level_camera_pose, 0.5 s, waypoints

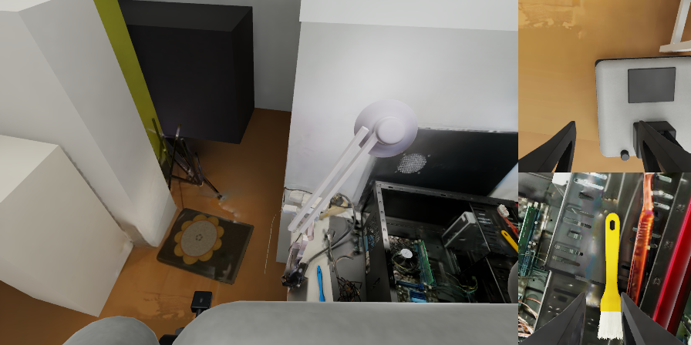R 676 587 294, -3 91 42, 100 0 8, 29. L -136 742 133, 2 97 26, 100 -1 -4, 50. Base. Camera 803, 0 72 69, 100 0 0
R669647323497591542600500508029 L466685283502597526600499496050 B500500500

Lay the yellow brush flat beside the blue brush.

R672647326498591541600499509030
